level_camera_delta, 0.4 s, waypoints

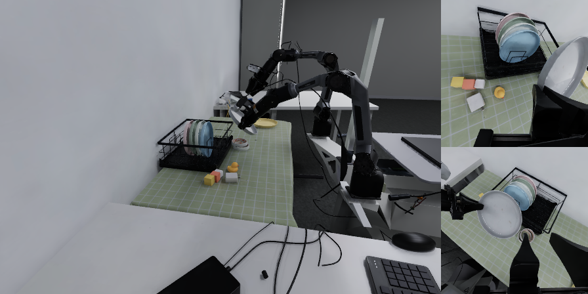R 152 255 1320, -59 79 -19, -36 -5 93, 46. L 95 365 1111, -47 70 54, 49 -30 81, 6. Camera 576, 0 39 92, 100 0 0

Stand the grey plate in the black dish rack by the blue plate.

R473509480499492496490 L496475501505500504494
